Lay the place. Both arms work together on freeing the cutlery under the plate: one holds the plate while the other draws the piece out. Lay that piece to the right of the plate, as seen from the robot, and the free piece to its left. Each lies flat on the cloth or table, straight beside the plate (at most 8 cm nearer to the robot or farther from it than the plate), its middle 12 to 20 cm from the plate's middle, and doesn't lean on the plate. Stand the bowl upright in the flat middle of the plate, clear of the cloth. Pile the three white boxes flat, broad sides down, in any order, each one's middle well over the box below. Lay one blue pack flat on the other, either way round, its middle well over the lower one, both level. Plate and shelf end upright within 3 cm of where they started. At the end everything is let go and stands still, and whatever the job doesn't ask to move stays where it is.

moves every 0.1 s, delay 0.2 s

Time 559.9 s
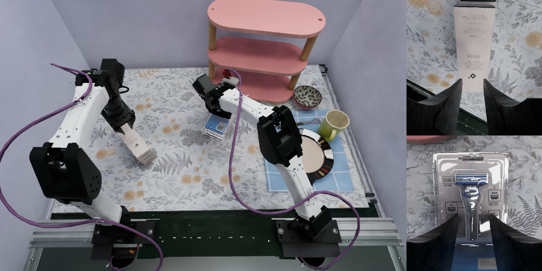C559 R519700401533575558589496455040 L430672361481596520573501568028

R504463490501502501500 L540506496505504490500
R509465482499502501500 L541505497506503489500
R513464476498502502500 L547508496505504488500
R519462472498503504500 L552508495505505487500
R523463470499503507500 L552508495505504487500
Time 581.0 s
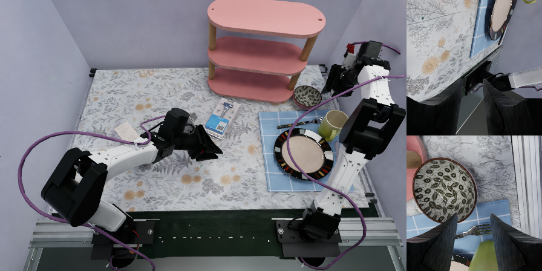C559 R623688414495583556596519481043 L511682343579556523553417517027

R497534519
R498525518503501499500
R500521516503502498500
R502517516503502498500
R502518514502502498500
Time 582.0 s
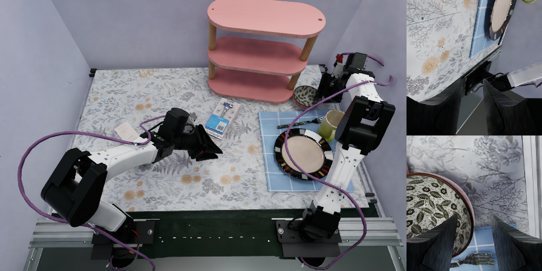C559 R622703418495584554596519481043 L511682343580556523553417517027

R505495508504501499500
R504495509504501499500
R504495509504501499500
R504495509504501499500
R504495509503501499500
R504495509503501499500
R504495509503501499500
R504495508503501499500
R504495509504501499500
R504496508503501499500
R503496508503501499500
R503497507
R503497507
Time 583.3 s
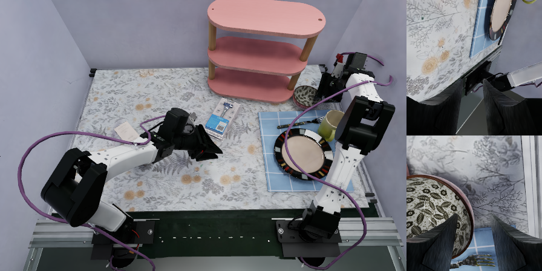C559 R622702418495583555596519481043 L511682343580556523553417517027

R503497506
R503497507
R503497506
R503497506
R503497506
R503497506
R503497506
R503497506
R503497506502501499460
R503497506502501499460
R503497506502501499468
R504497506502501499493
R504497506502501499493
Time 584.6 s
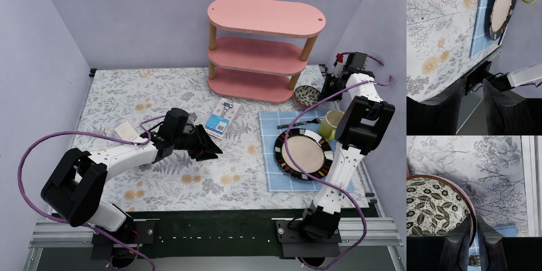C559 R622702419495583555596519481007 L511682343580556523553417517027

R504497506502501499493
R504484505
R504472504503501499493
R503457501
R501446497
R501431490502502500493
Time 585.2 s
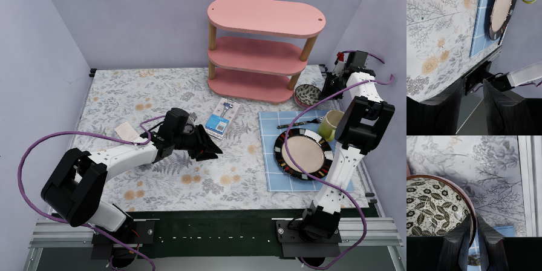C559 R623699420496583556596518481007 L511682343580556523553417517027

R502420483501504500493
R502416469500507500493
R502433470500507500493
R501436460499510501493
R499442456499511501493
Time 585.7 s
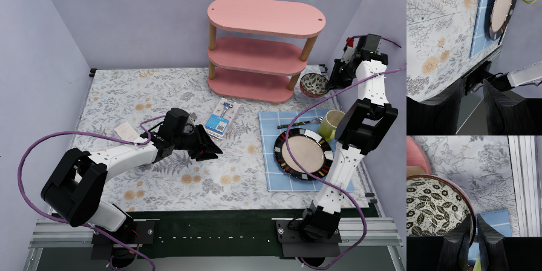C559 R623680417498583555596518478007 L511682343580556523553417517027

R496446452498511502493
R494450451498511502493
R492450444498513503493
R491451438498516503493
R490457436499517502493
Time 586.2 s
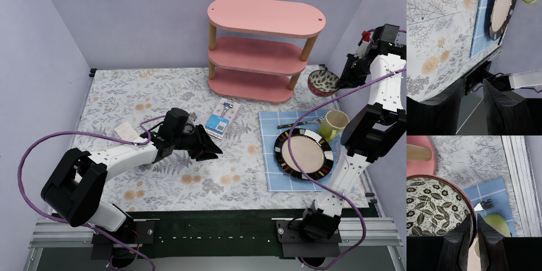C559 R622665403502585553593518467007 L511682343580556523553417517027

R490460439501518501493
R491466446503517500493
R488477451505518499493
R486488453507519498493
R488494462508518498493
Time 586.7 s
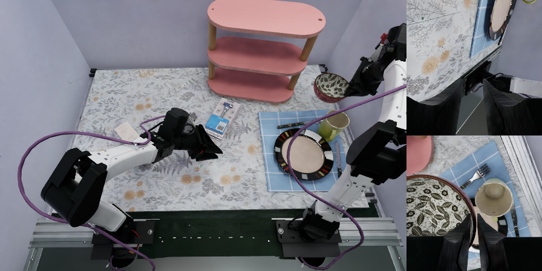C559 R618653382510586550585518451007 L511682343580556523553417517027

R488494467510518496493
R488493473511517495493
R485500470509518495493
R489498478507514496493
R492499477506514496493
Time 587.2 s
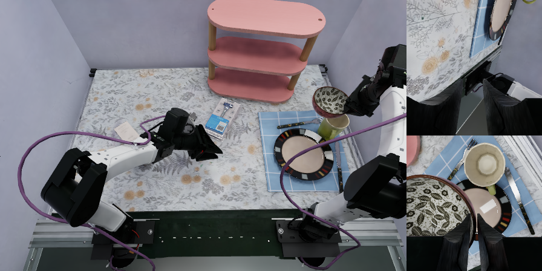C559 R611655365522584549575518436007 L511682343580556523553417517027

R493502475505515497493
R489510466503516497493
R490507470502514497493
R493514474503513497493
R496525478503513497493
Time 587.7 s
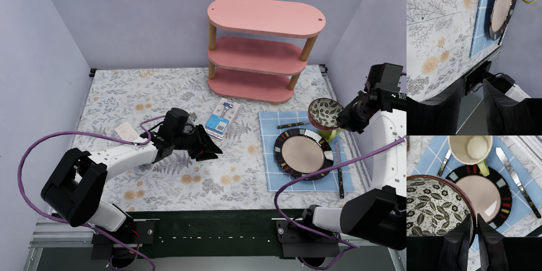C559 R606658353530583547565518426007 L511682343580556523553417517027

R497535479502513497493
R498538486503510497493
R502536496506509496493
R505538502507507496493
R506526505507506496493
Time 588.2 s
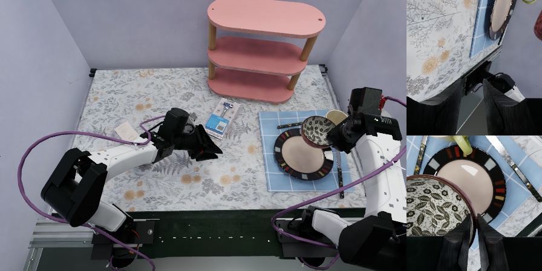C559 R603671344535584541558515420007 L511682343580556523553417517027

R506525508507504496493
R507526510507503496493
R506535509506503496493
R505531507505502496493
R506527508505502496493
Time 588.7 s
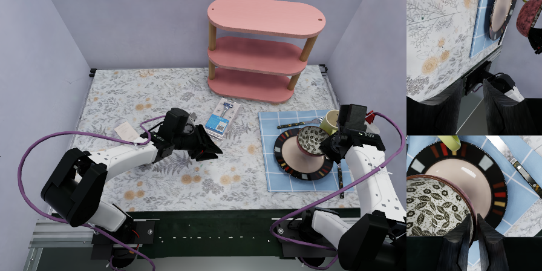C559 R603686343537584540555515418007 L511682343580556523553417517027

R506522510505502496493
R506521509505502497493
R505520507503502497493
R505512506504502497493
R505510506504502497493
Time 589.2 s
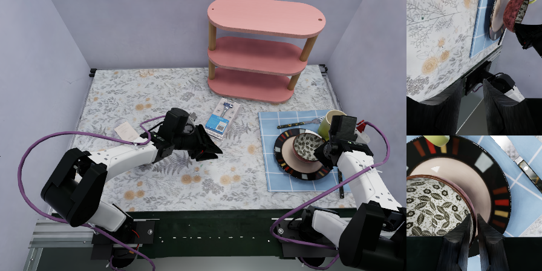C559 R603696343537584540555515418007 L511682343580556523553417517027

R505509505504502497493
R504511503503502497493
R504512502502502497493
R504511501502502497493
R504506501502502498493
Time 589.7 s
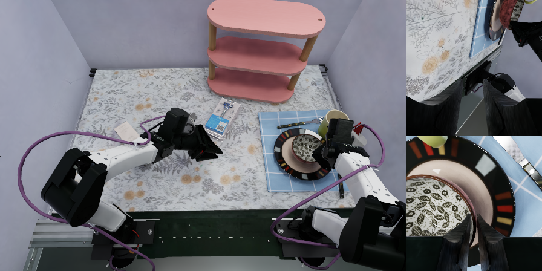C559 R603699345537583542555516418007 L511682343580556523553417517027

R503503499501501499493
R502503497
R502503497
R501503497
R501503497
R501503498
R501504497
R501503497
R502503497
R501503497
R501503498
R501503497
R501503497
R501503497
R501503498500501499535
R501503497500501499535
R501503497500501499530
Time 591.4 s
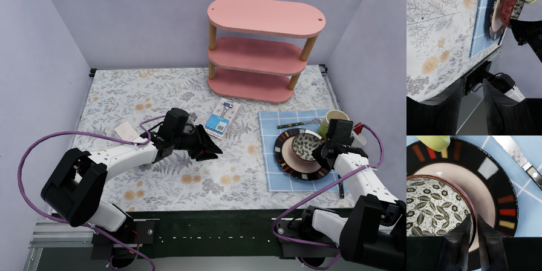C559 R604699346538582544555518419010 L511682343580556523553417517027

R502504496
R502504496
R502504495
R501505495
R500496494
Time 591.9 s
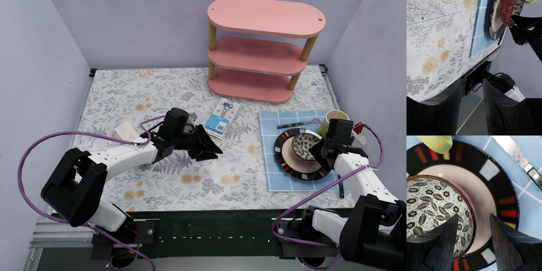C559 R604698346538581544555519419041 L511682343580556523553417517027

R498487493
R497476491
R496466490
R493456492499502498500
R491453489497503497500
R486462498493507496500
R484471507491511494500
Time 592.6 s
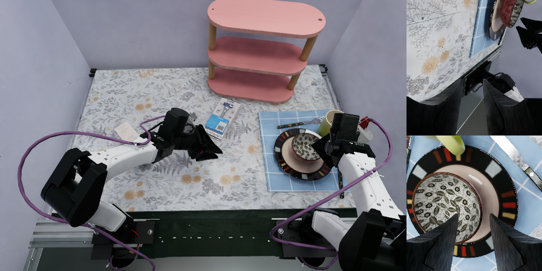C559 R601685347538579548556522420041 L511682343580556523553417517027

R485483511489512494500
R487494515489515493500
R490496517492517491500
R490496522494518490500
R489501526495517489500
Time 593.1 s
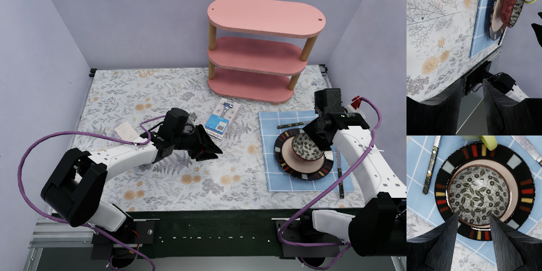C559 R592676356544581539550514415041 L511682343580556523553417517027

R491505526495518489500
R492507525495517488500
R492511524495516488500
R492512523495515488500
R493513520495514489500
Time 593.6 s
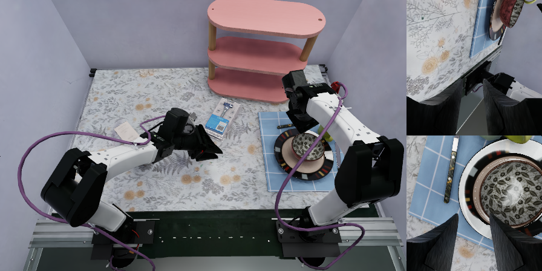C559 R583679372554579528537508407041 L511682343580556523553417517027

R498508510495511490500
R501506505495510490500
R503504502495508490500
R502504504495507490500
R501506502494505490500
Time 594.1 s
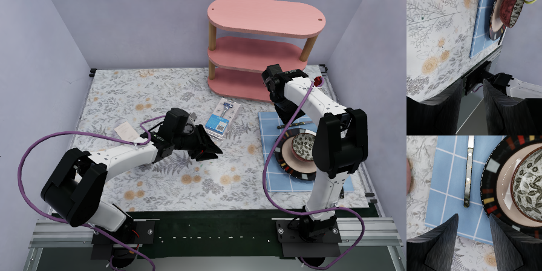C559 R578685382561577520525505403041 L511682343580556523553417517027

R502505498494504490500
R504502496494503491500
R505500495495503491500
R506500496495503491500
R505501495494502491500
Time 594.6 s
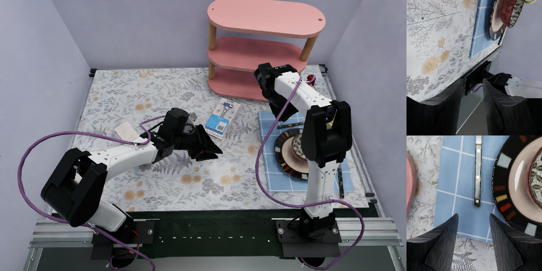C559 R576688387563576516520504402041 L511682343580556523553417517027

R505500494494501491500
R507500492494501493500
R509499490495501494500
R510498490495500494500
R510498490495500494500
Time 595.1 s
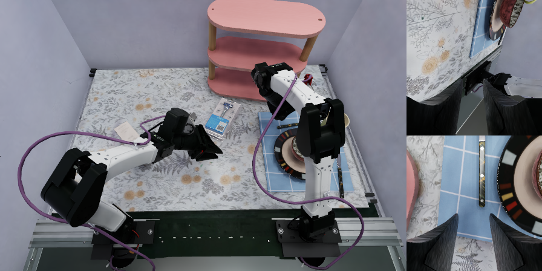C559 R575689389564576514518504402041 L511682343580556523553417517027

R509498490495500494500
R509498490495500494500
R509498490495500494500
R509497490495500494500
R509498490495500494500
R509498490495500494500
R509498490495500494500
R509498490495500494500
R509498490495500494500
R509498490495500495500
R508498492496500495500
R505499495497500497500
R503499497
R503500498
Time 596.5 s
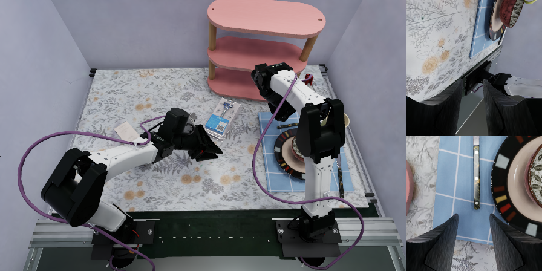C559 R576689387566574512518500402041 L511682343580556523553417517027

R502500499
R502500499
hold
R502500499
hold
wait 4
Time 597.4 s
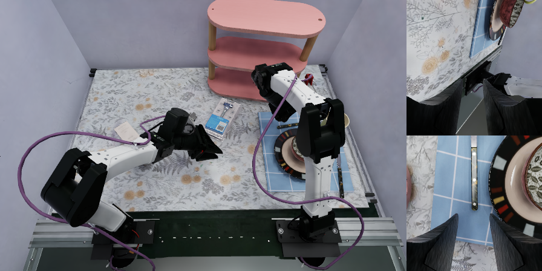C559 R577689386567573511518499402041 L511682343580556523553417517027

hold
hold
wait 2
R507512501501500500488
R515524502502500500488
R520537501501500500491
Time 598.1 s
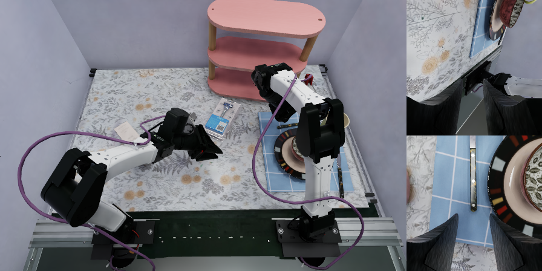C559 R577689386568573511518498402038 L511682343580556523553417517027

R521539501
R516532505502499500500
R510524507503498500500
R507522506
R508522503
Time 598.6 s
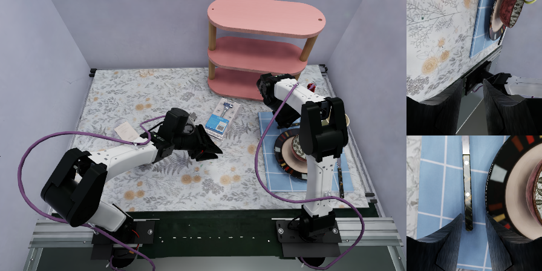C559 R583701386568573510516498401030 L511682343580556523553417517027

R509522500499499500500
R509520499
R508518499
R503510499
R499503499499498501500
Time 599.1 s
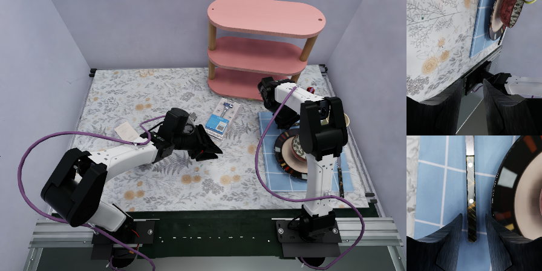C559 R585706387568572510517499401030 L511682343580556523553417517027

R499501498
R499501499
R498501499
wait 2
R499501499500499501470
R499501499500499501470
R499501499500499501481
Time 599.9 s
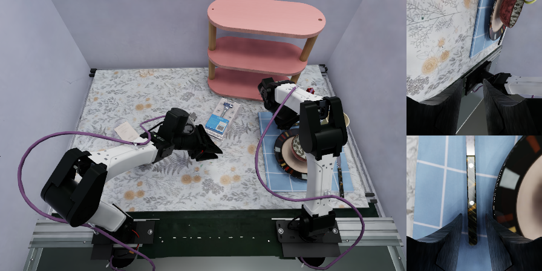C559 R585706387568572510517498401019 L511682343580556523553417517027

R499501499500499501489
R499501499500499501489
R499501499500499501489
R496490500
R494480501
R489464502500497501490
R485449505501494501490
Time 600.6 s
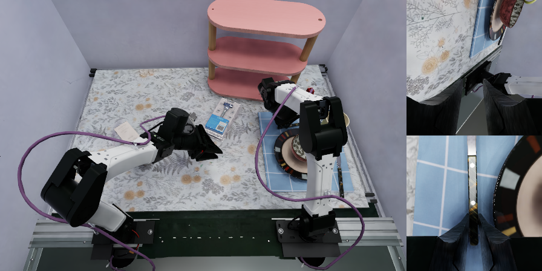C559 R585706386568572510517497402011 L511682343580556523553417517027

R479452501502487501490
R476459494502480501490
R476468487502475502490
R477478485501473503490
R478486488502472503490
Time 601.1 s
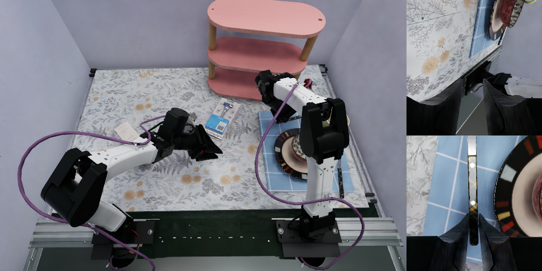C559 R579695385566573519531496405011 L511682343580556523553417517027

R476492491503471504490
R475494490503470504490
R474493490504470505490
R474491489505470505490
R474492487505470505490
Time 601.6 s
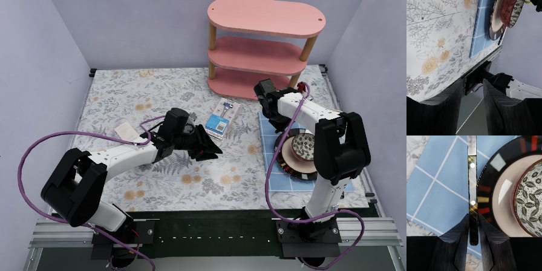C559 R574693376557574536559493420011 L511682343580556523553417517027

R474492483505469505490
R473493481505469505490
R474493477505469506490
R474493475505469506490
R474493471505469506490
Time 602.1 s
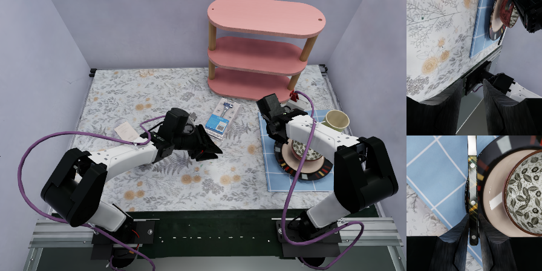C559 R570693364542574552583493444011 L511682343580556523553417517027

R474494468504469506490
R474497466504469505490
R475500465503470505490
R479501476502477505490
R479507477502477505490
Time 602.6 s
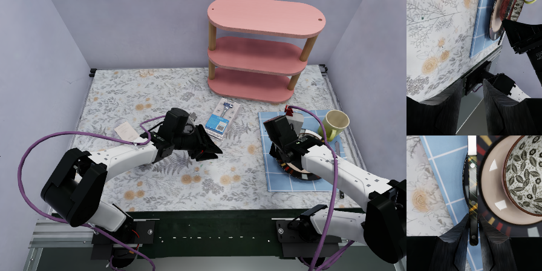C559 R565693348521574564597495474011 L511682343580556523553417517027

R479513475502477505490
R480515476501479504490
R481516486501484505490
R483516498501489505490
R485522501501492504490
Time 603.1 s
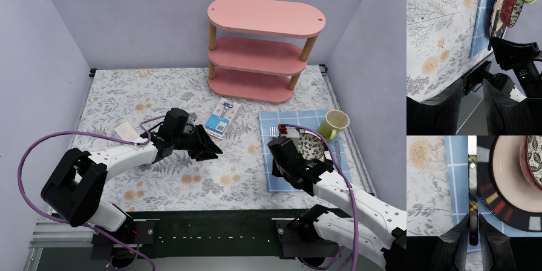C559 R563697337506575566600495496011 L511682343580556523553417517027

R486521501501493505490
R486516504502495505490
R487512505502496506490
R485508507503496507490
R487510505502496506490
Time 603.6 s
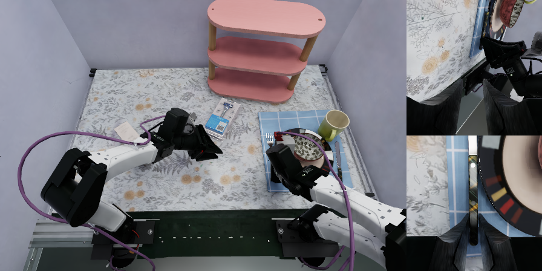C559 R563705336504576565600494500011 L511682343580556523553417517027

R489509503501496505490
R492504502501498504490
R495500502501499504490
R495500501500499504490
R495500501500499504490
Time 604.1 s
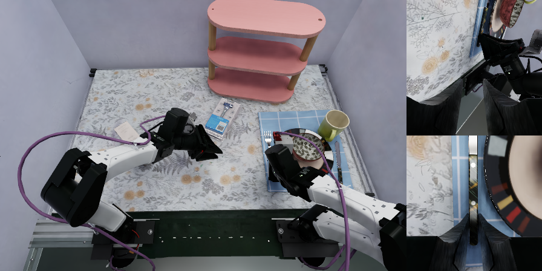C559 R562706338503574567600496500011 L511682343580556523553417517027

R494500501500499504490
R494500501500499504490
R494500501500499504490
R494500501500499503490
R494500501500499503490
R494500501500499503490
R495500501500499503490
R495500501500499503490
R495500501500499503490
R495500501500499503490
R495500501500499503490
R492498502501499503490
R489497503501499503490
R488496503
R487495504
R489497502
R491499500500499503490
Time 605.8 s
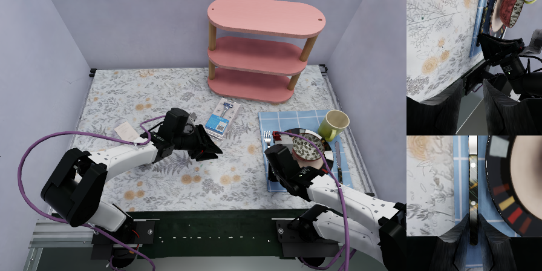C559 R561706338503574567600496500011 L511682343580556523553417517027

R493499500500500503490
R493499500500499503490
R493499500500499503490
R493499500500499503490
R493499500500499503490
R493499500500500503490
R493499500
R494499500
R494499500
R495499500
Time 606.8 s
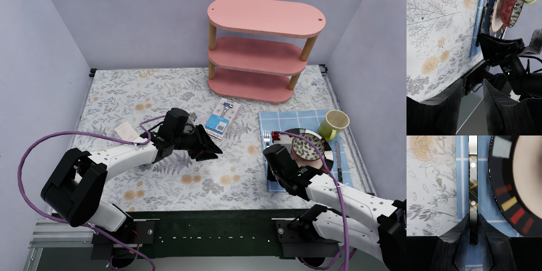C559 R560706338503574567600497500011 L511682343580556523553417517027

R496499500
R496499500
R496499500
R497499500
R497499500
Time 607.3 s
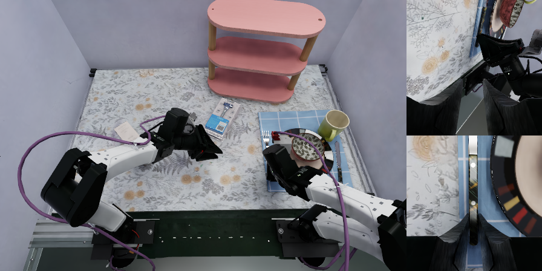C559 R559706338502574567600498500011 L511682343580556523553417517027

R497499500
R497499500
R497499501
R497499501
R497499501
R498498501
R498499501
R498499501
R498498501
R498498501
R498499500
R498498501
R498499501
R499499500
R499498501
R499499500500499500515
R499499500500499500515
R499498501500499500514
R501498501
R501498502
R502498502
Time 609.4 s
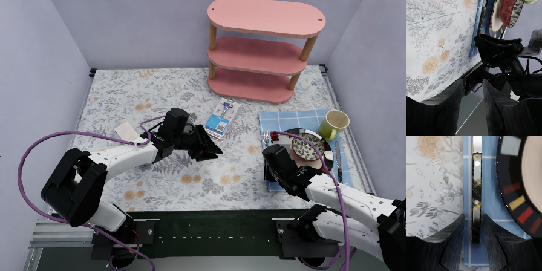C559 R558706338499575566600500501025 L511682343580556523553417517027

R502498502
R501489502
R501481502502501499500
R500471500
R500462499503501500500
R505455494503501499500
R511452489502502497500
R519450477500503496500
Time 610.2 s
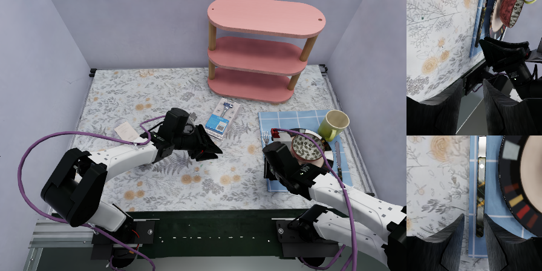C559 R556698338497573568600502502025 L511682343580556523553417517027

R524449469499503494500
R531452460499504493500
R536456455499504492500
R533476467497505492500
R528494480496506491500
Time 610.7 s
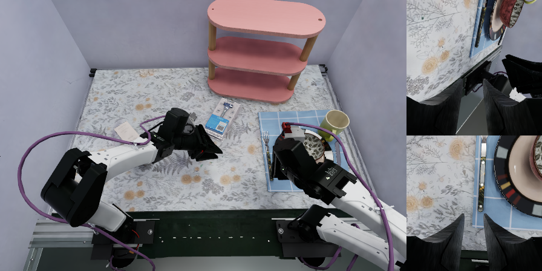C559 R558677328492572569600506506025 L511682343580556523553417517027

R522504493497506491500
R517504498498505492500
R514500501501505494500
R513498502502504495500
R512498503502504495500
